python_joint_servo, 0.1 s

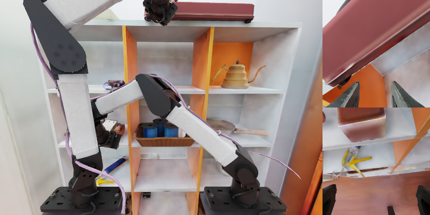R joints 71 145 120 -50 37 74, 268 259 353, 63 2 -77, -10 -99 -11, 87. L joints -60 88 126 -45 -60 31, 290 15 890, 100 1 -6, -3 -80 -61, 33. Camera -299 13 676, 97 -1 -24, -1 -100 1
right.servo_j([1.247, 2.522, 2.094, -0.867, 0.639, 1.295])
right.gripper.move(0.087)
left.servo_j([-1.041, 1.535, 2.203, -0.785, -1.046, 0.548])
left.gripper.move(0.033)

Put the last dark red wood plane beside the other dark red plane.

right.servo_j([1.247, 2.532, 2.100, -0.874, 0.641, 1.296])
right.gripper.move(0.088)
left.gripper.move(0.034)
